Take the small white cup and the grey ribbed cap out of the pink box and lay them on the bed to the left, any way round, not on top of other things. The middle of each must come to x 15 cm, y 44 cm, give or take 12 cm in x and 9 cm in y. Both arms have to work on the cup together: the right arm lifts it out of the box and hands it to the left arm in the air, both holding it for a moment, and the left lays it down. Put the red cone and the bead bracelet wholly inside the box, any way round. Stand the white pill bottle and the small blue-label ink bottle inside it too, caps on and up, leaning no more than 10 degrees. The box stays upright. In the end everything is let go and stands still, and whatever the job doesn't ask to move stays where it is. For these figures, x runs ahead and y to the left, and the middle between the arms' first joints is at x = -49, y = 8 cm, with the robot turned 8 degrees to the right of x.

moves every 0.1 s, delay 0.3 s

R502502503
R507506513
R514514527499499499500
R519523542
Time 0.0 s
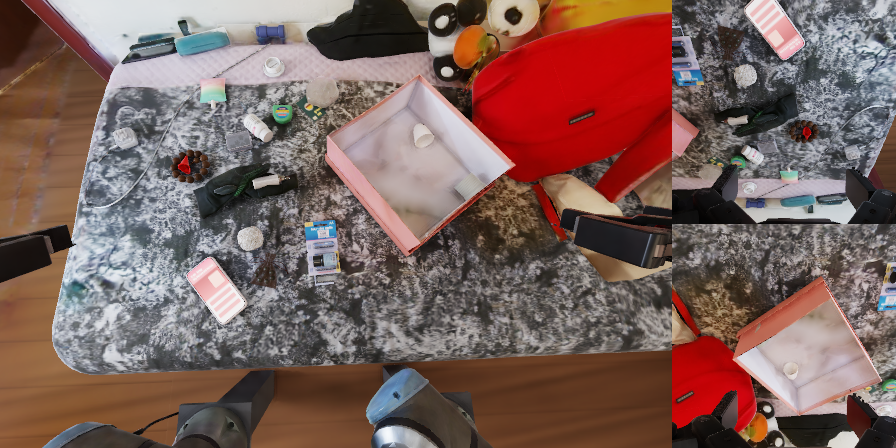C576 R575573271498587550400500497087 L419574263500587549400502495088

R520533555498498499500
R518543565499498499500
R513553572499497499500
R506563575499497498500
R497571575499497498500
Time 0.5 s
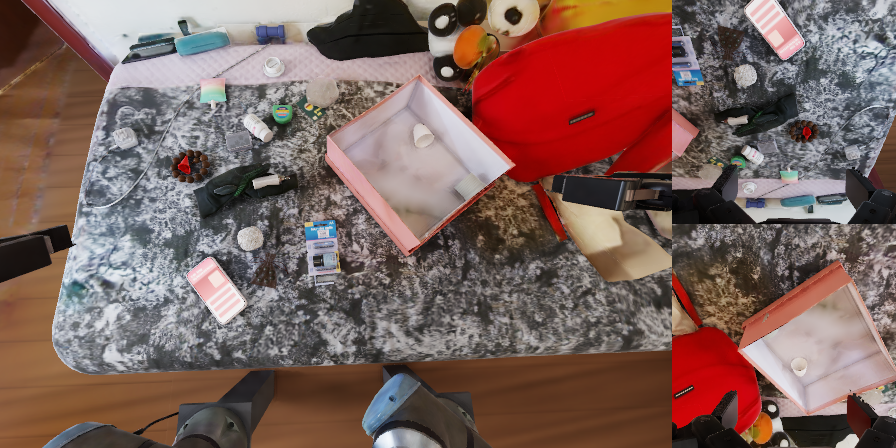C576 R581582288499587549400501495087 L419574263500587549400502495088

R487578570499497498500
R480579563
R474578554500498499500
R472571544500498498500
R473563533
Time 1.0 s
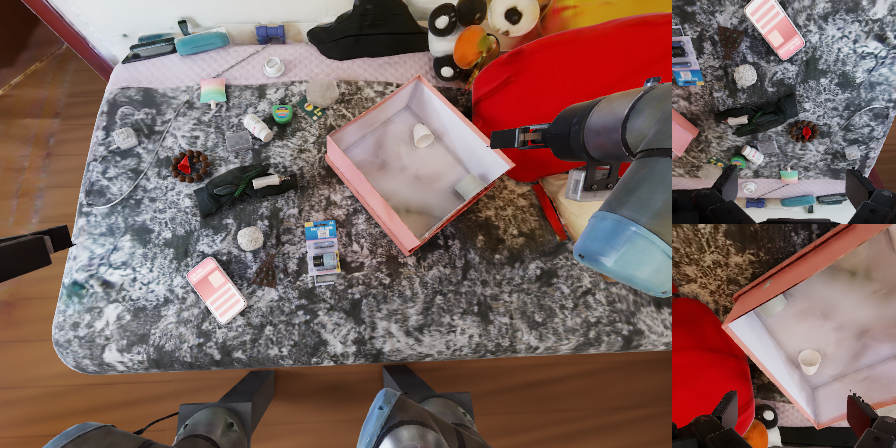C576 R581612320499588548401504490087 L419574263500587549400502495088

R478548523
R486531513
R493514505
R498504501
hold
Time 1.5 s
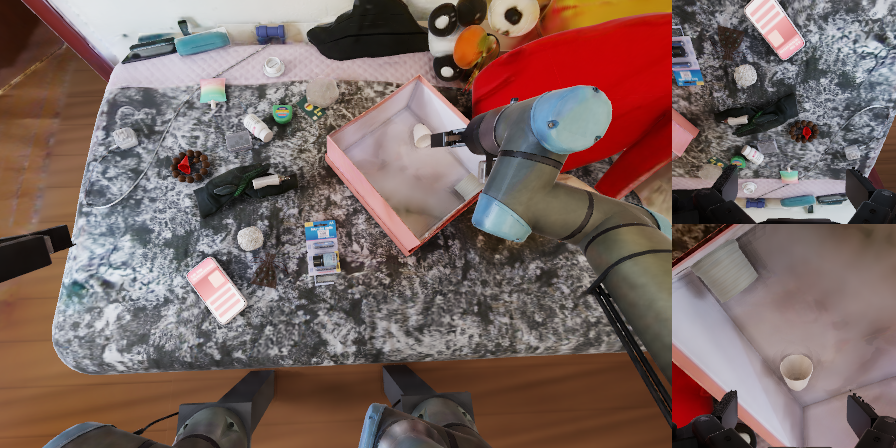C576 R569640337499588548401506488087 L419574263500587549400502495088

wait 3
R498512511501497497500
R492539533503492492500
R484565550505488487500
R482563544505489488500
R489535522503494494500
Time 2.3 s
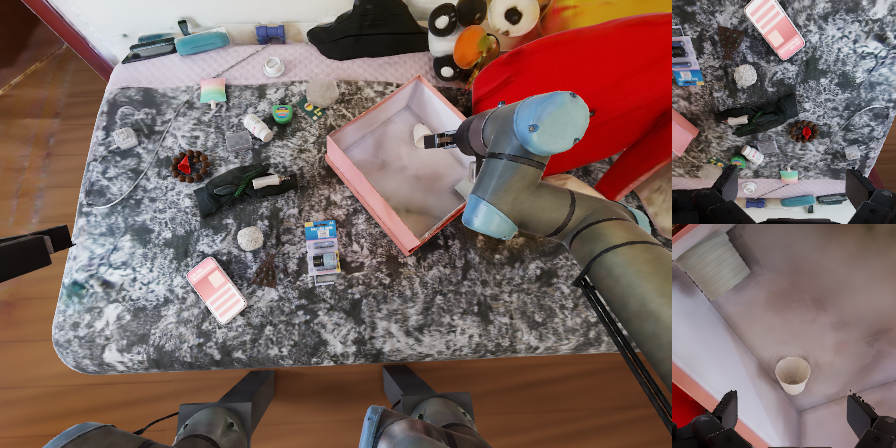C576 R568645340500587549401508486087 L419574263500587549400502495088

R497510506
hold
hold
hold
R501503504500500500482
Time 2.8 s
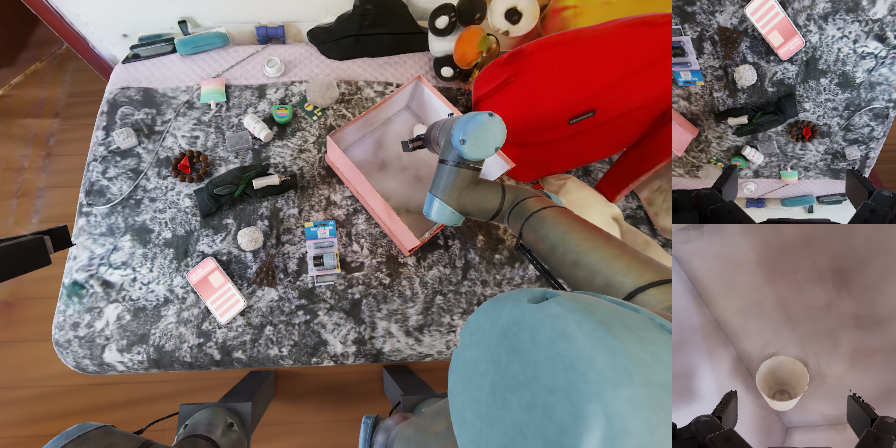C576 R563663353504584553405520476087 L419574263500587549400502495088

R501508508500500500482
R501513510500500500484
R501514510
R500510507
R500510508
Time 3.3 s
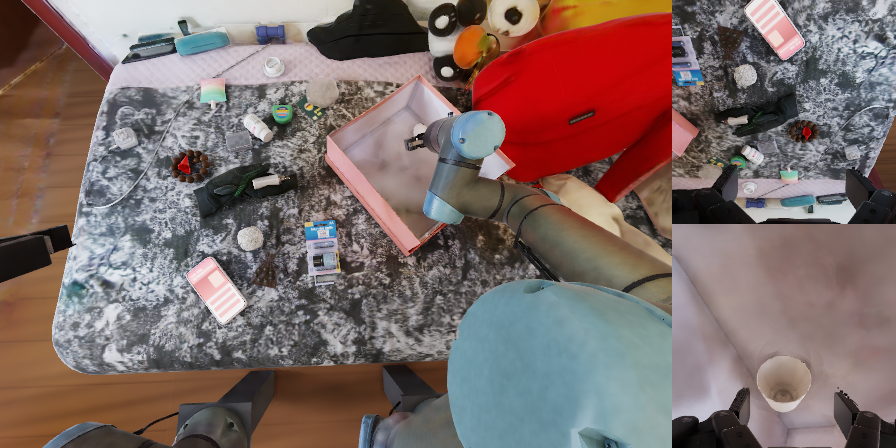C576 R563664354504585553405520476069 L419574263500587549400502495088

R500510508
R501512510
R501511508
R501510508
R500509506
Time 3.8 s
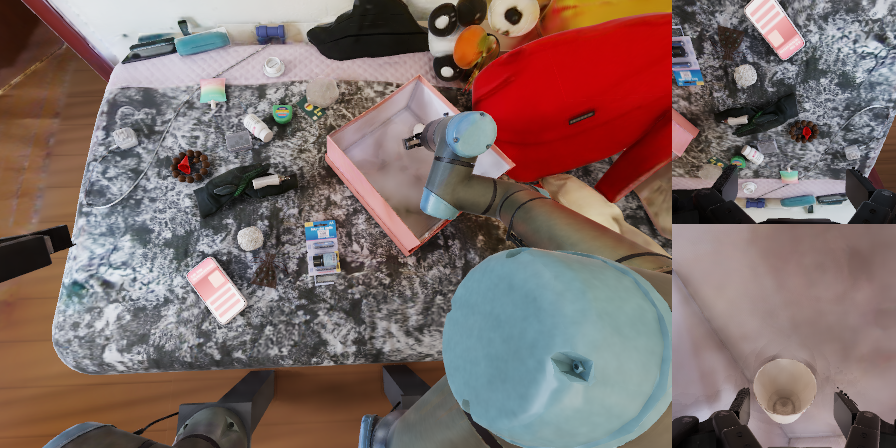C576 R563670358504584553405520476069 L419574263500587549400502495088

R500507506
R499505503500500499460
R500503503500500499460
R499501501500500500460
R500501501500500500460
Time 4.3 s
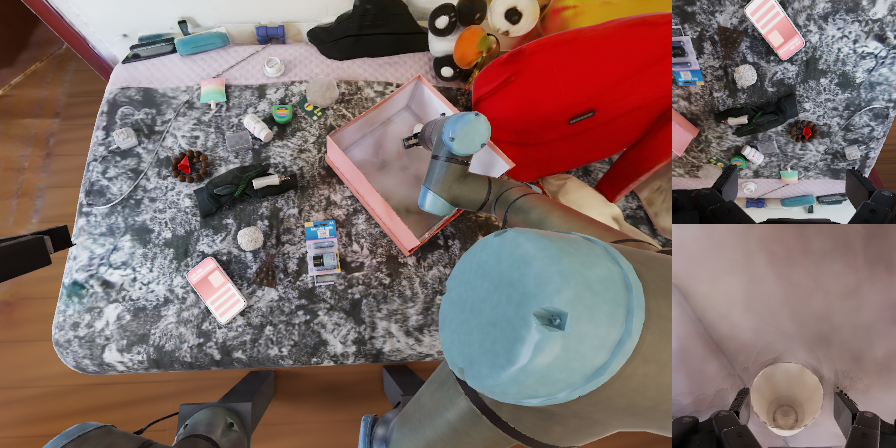C576 R564673361504584553405520476069 L419574263500587549400502495088

R500501500500500500460
R500501500500500500460
R500495499
R499489497
R500484496
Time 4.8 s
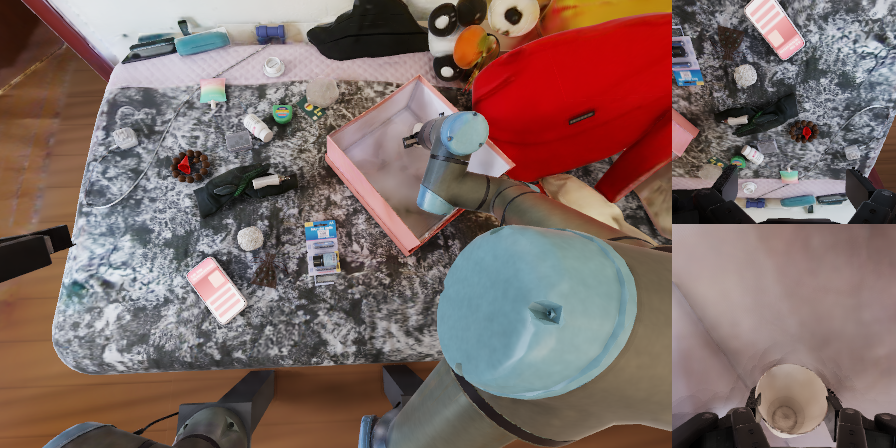C576 R564674361505584553405520477051 L419574263500587549400502495088

R500482497
R500482497
R500487498
R500493499
hold
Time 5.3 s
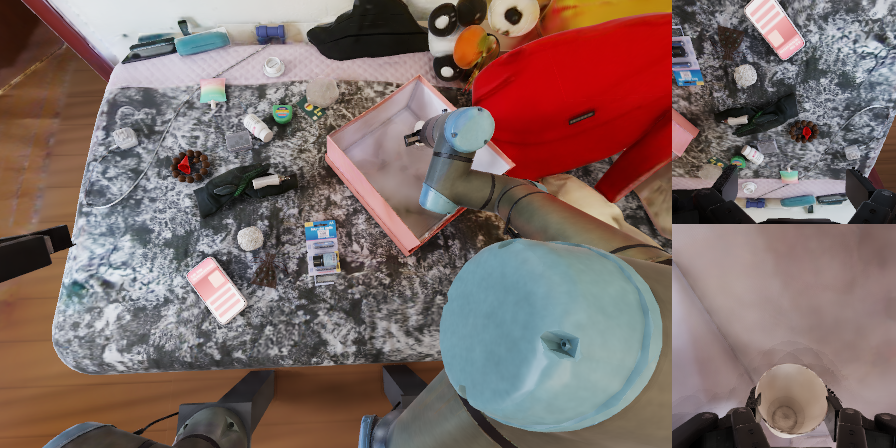C576 R563669360505585553405520476051 L419574263500587549400502495088

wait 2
R491493498502498502490
R466477493506494507490
R433455484512488513490
R408438473515482517490
R402432463516480518490
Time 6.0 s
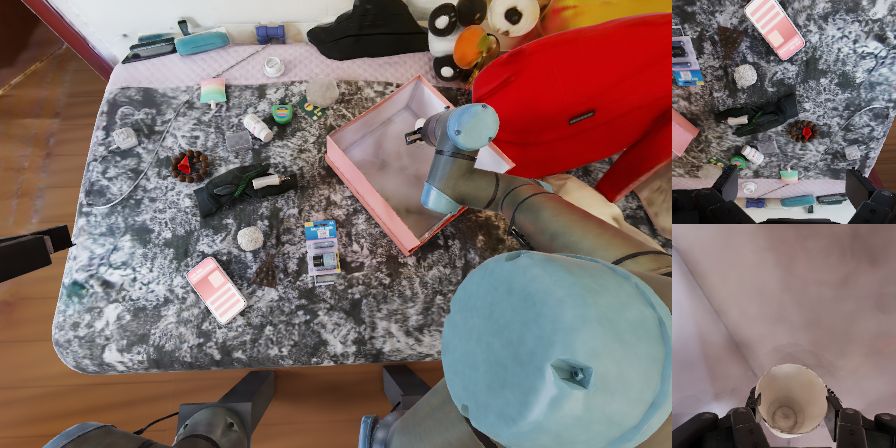C576 R563667360504584554405520476051 L419574263500587549400502495088

R414439460514481516490
R441457468510487511490
R473480484504494505490
R493495496
hold
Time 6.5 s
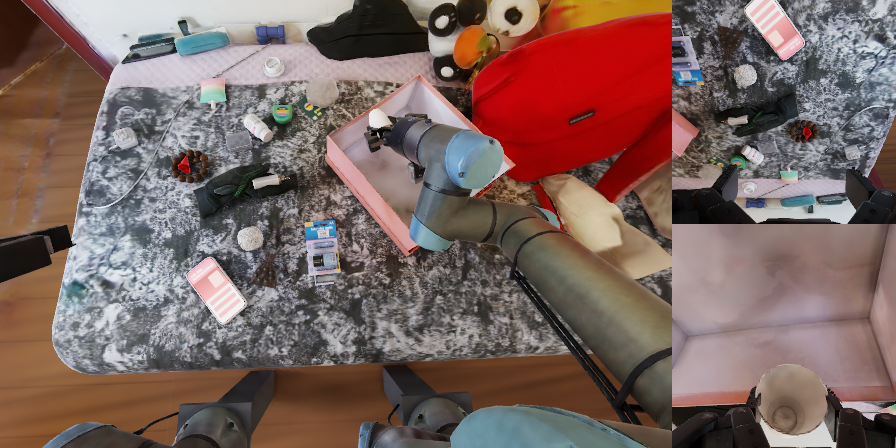C576 R525640345468567567412503453051 L419574263500587549400502495088

hold
hold
R491497501502498501490
R469489500505493505490
R439478497510485511490
R413468488513477517490
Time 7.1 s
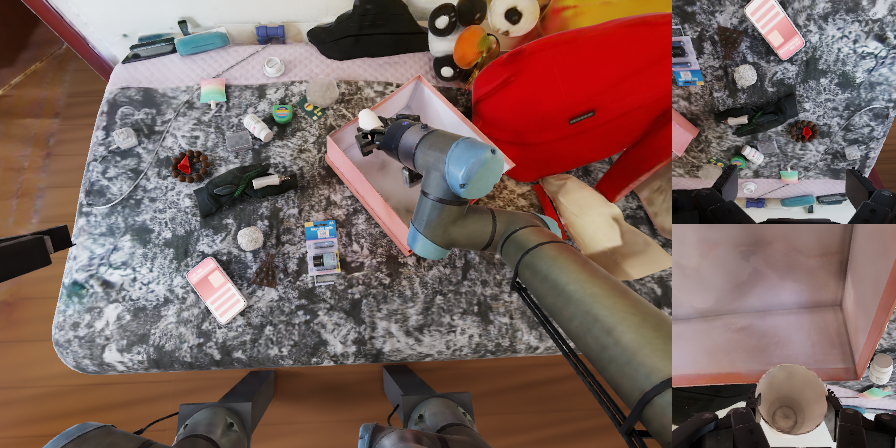C576 R520637343464565567413502451051 L419574263500587549400502495088

R398462475516471519490
R395460459516468520490
R402462446515468518490
R418468440512470516490
R438477445510475512490
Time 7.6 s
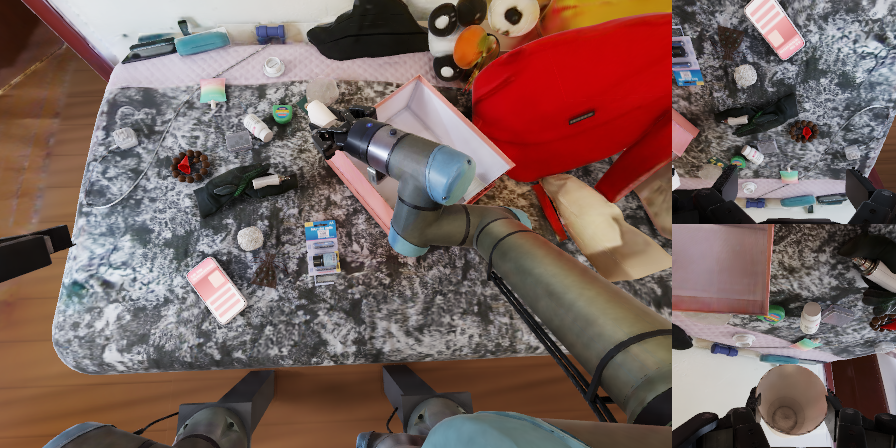C576 R488624337433542561432496427051 L419574263500587549400502495088

R463487462506483507490
R484495482503492503490
R496499495
hold
hold
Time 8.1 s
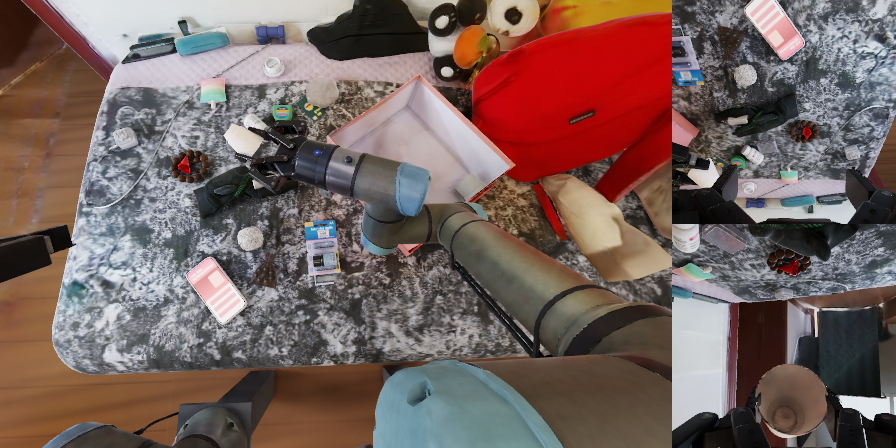C576 R459613315408518534465499406051 L419574263500587549400502495088

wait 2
L502501501499501500500
L507503505495504500500
L515507510490508499500
L522510516485512497500
L529514521481515495500
L533516527478518493500
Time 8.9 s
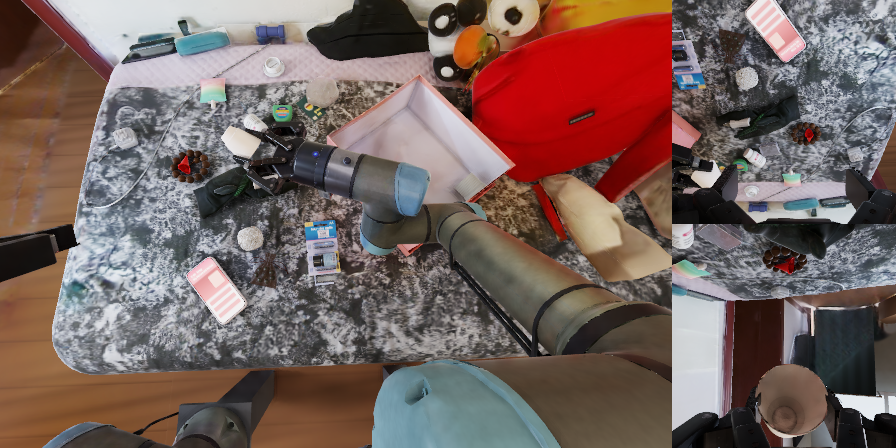C576 R458612314407517533466500406051 L421575264501589546400502498088

L536519532476519490500
L536521537475519485500
L536523541476517481500
L533525546478516478500
L530526549480513476500
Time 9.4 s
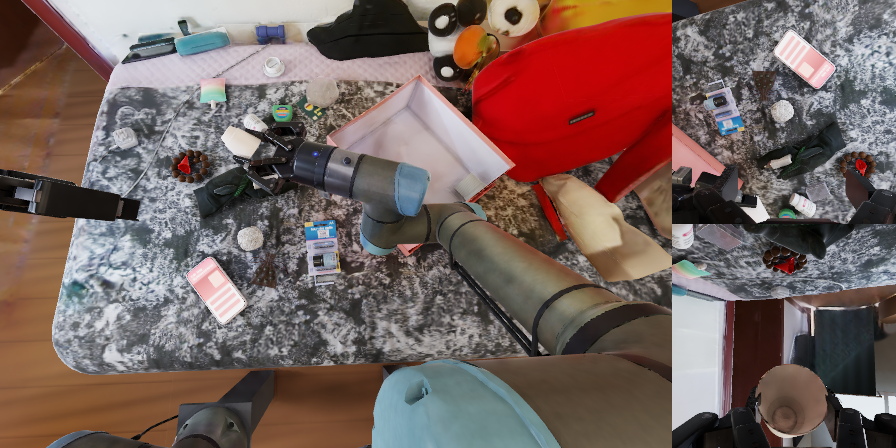C576 R458612314407517533466500406051 L435582275519597513404516521088

L524526553482510474500
L519527554485506474500
L513527553488503476500
L508526549491500478500
L504524542493498482500
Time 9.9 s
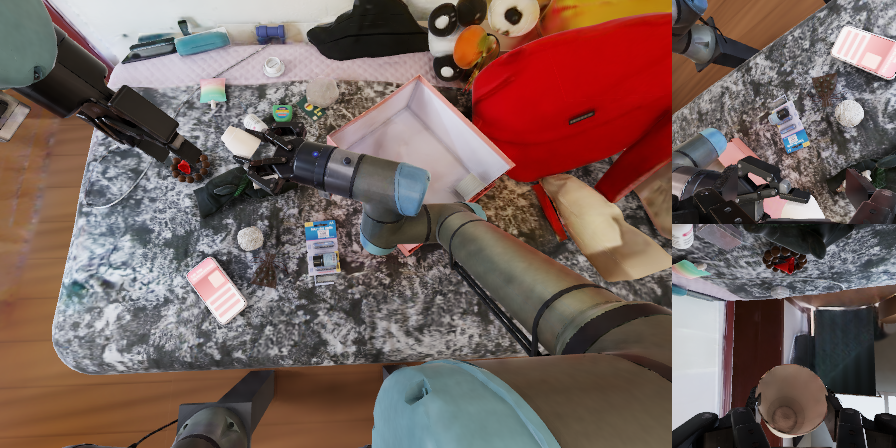C576 R458612314407517533466500406051 L448593297552582476423557528088

L502520533495498486500
L501513521497499492500
L500506510499499496500
L499501502
hold
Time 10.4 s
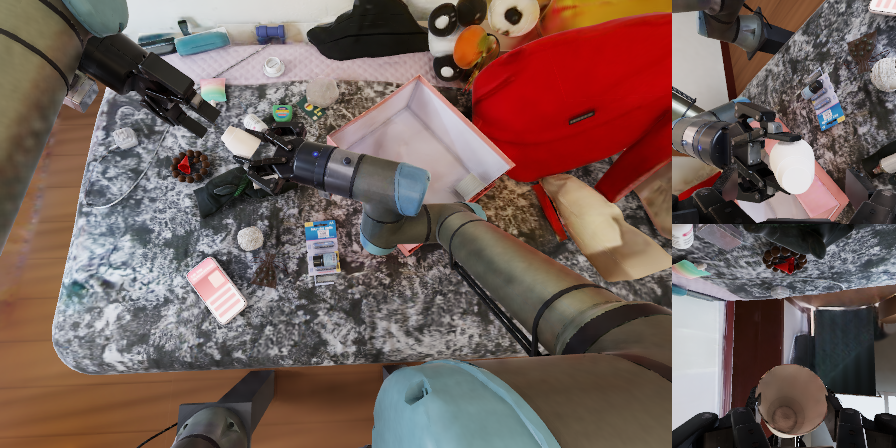C576 R458612314407517533466500406051 L451604316573560467444580520088

hold
hold
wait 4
L505504498500500500477
L509507497500500500477
L513510495500501500478
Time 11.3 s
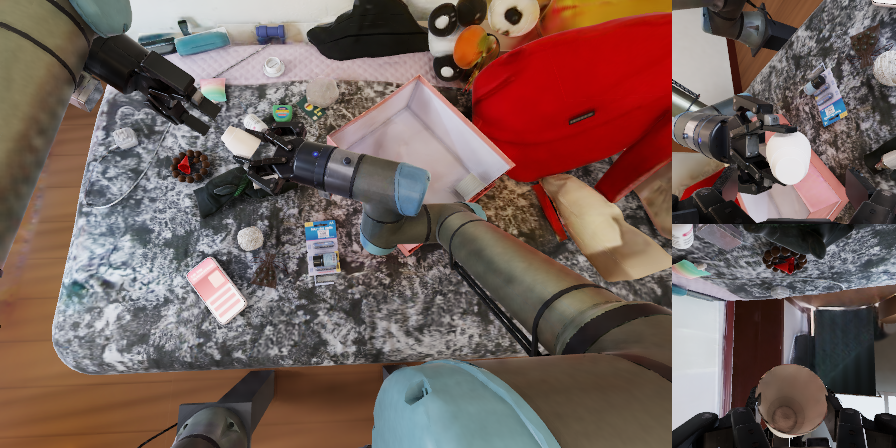C576 R458612314407517533466500406051 L451605317575558468445581519088

L514509495500501500493
L514510495
L514509495
L511508496
L509506497
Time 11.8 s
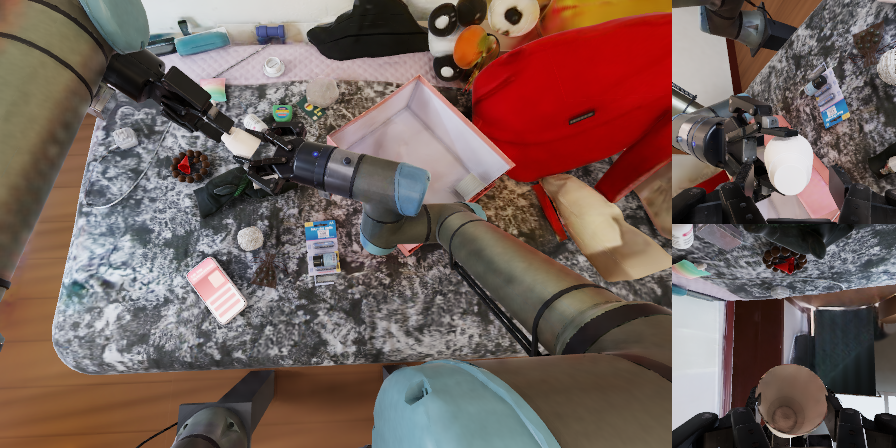C576 R458612314407517533466500406051 L455608316575558467445581519065

L507505498
L505503498500500500460
L504502499500500500460
L502501500500500500460
L502501500500500500460
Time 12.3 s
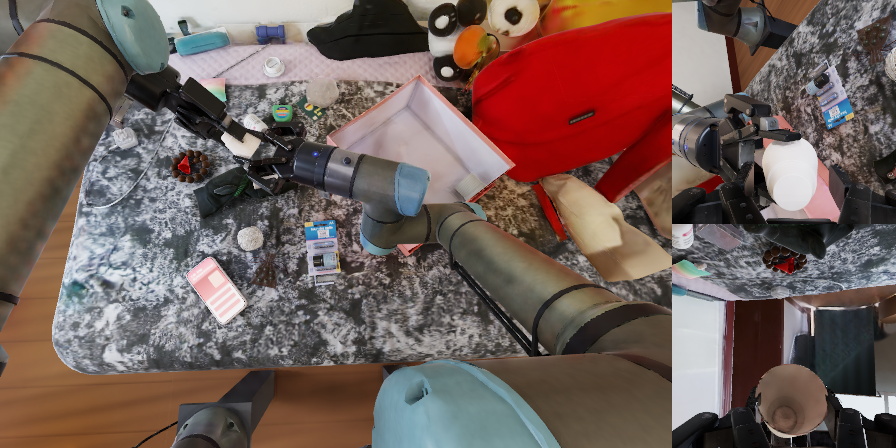C576 R458612314407517533466500406051 L459611314575558467445581519064

L502501500500500500460
L502500500500500500460
L501500500500500500460
hold
hold
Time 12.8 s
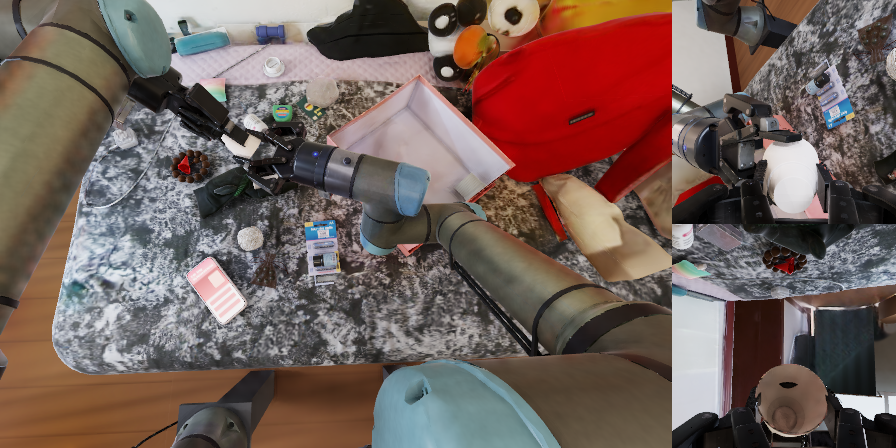C576 R458612314407517533466500406051 L459611314575558468445581519042

hold
R501500500500500500516
R502500500500500500516
R502500500500500500516
R501500500500500500511
R504496499 L497496501
R507493498 L494491503
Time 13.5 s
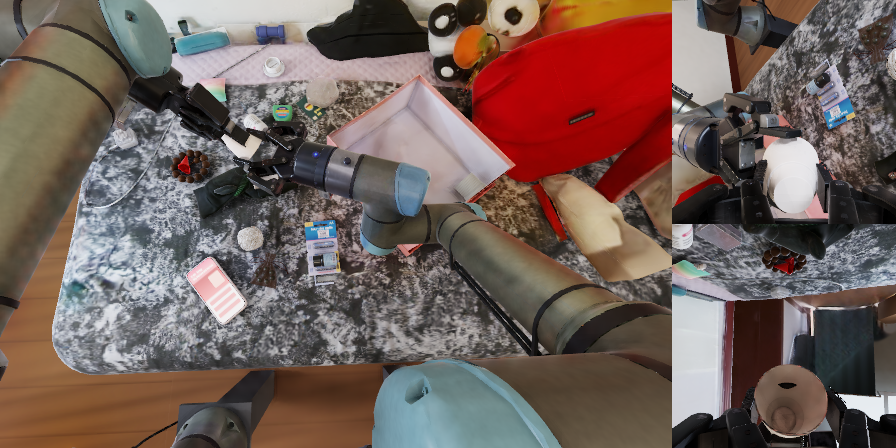C576 R458613314407517533466500406062 L460611314575558468445581519042

R510491497 L491486504
R509491497 L490487505
R509491497 L490488504
R509491497 L490488505
R509492498 L491490504
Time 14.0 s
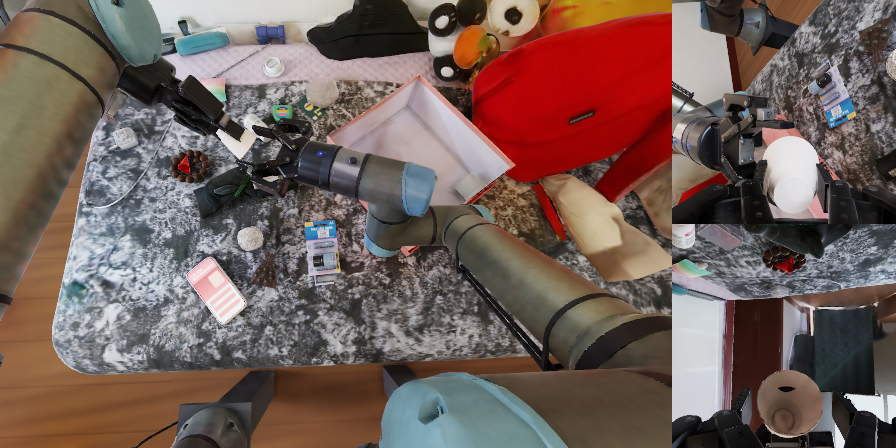C576 R461611313407517533467500406067 L458607315575558468445581519042

R505495499 L494495503
R502498500 L497500501
hold
hold
hold
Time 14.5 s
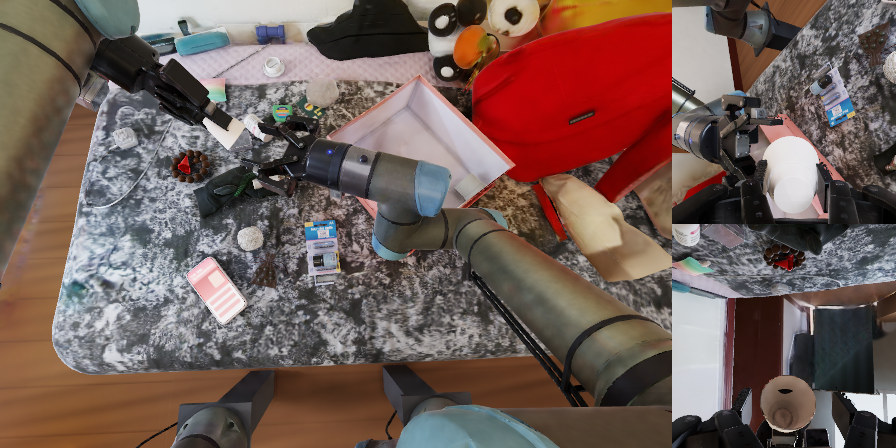C576 R464608312407517533467500406067 L455603316575558468445581519042

hold
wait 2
L495506498500500503490
L482521495501499511490
L465540493502496521490
L449551494504493529490
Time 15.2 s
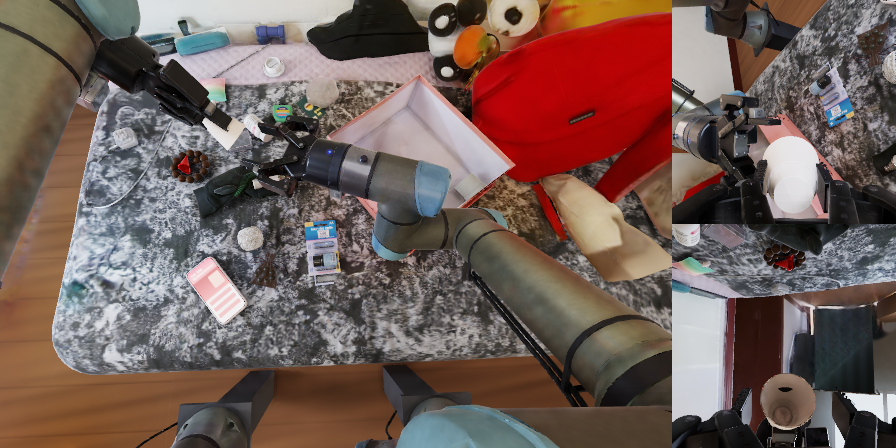C576 R464608312407517533466500406067 L454603316575558468445581519042

L443552497505490531490
L446543499505489527490
L462527500504491519490
L481511500502495509490
L496502500
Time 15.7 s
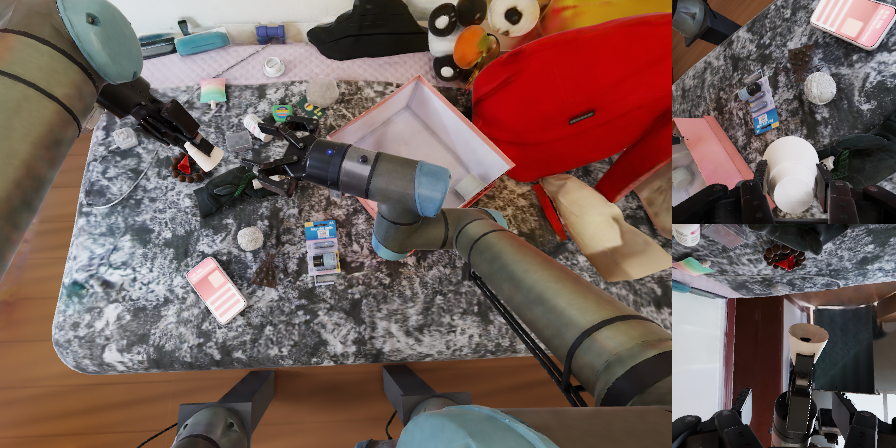C576 R464608312407517533466500406067 L436622314551582476418556516042

hold
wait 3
L495505501501499501490
L478521503502497505490
L453542505503494511490
L431561505504490517490
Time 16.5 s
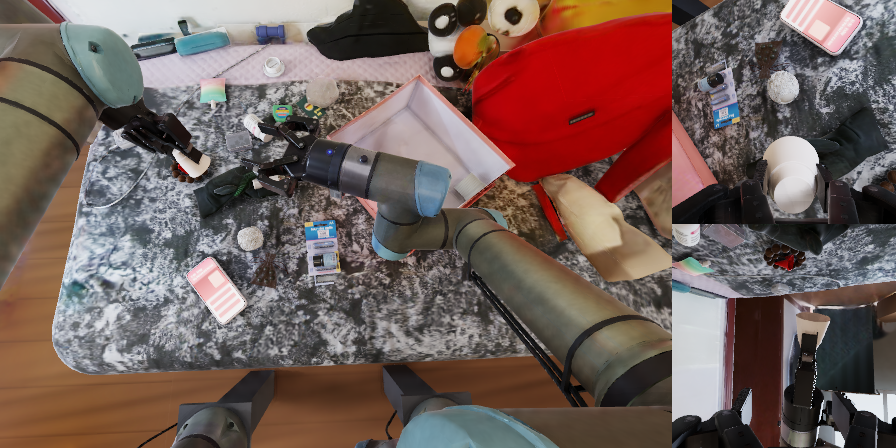C576 R464608312407517533466500406067 L429627314542589481411545512042

L416570502505487520490
L410571496506486521490
L410565490506485521490
L419556486505486519490
L434542485504488516490
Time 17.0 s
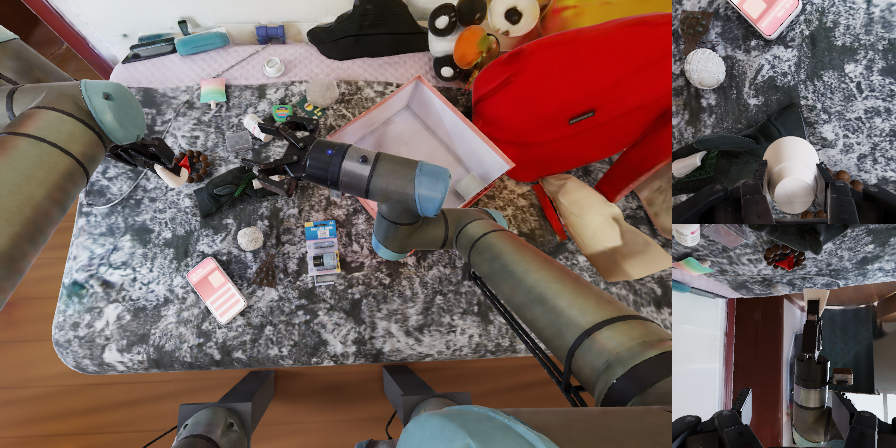C576 R464608312407517533466500406067 L404649315524597491403524502042

L457527488502492510490
L480512493501496505490
L495504498
hold
hold
